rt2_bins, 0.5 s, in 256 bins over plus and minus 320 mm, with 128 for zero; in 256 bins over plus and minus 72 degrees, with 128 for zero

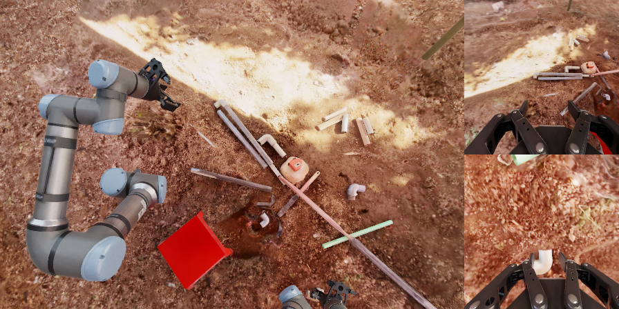R 452 -495 30, 14 9 -99, 54 -84 0, 58. L 375 446 457, 49 0 -87, 1 -100 1, 88. Camera 260 -91 1320, 18 25 -95, 81 -58 0

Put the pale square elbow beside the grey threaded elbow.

0 128 128 127 129 128 128 202 128 128 128 128 128 128 0
